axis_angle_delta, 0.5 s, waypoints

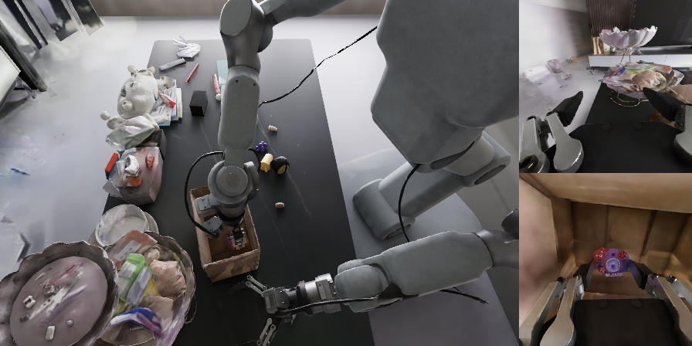R 450 -10 64, 0 0 -100, 4 -100 0, 62. L 535 208 180, 95 -15 -26, -14 -99 3, 100. Camera 502 323 894, -20 -52 -83, -94 35 0

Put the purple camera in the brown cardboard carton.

right position: -0.2 0.1 -1.8; rotation: 0.08 0.52 0.85 0.2; gripper: 2.1
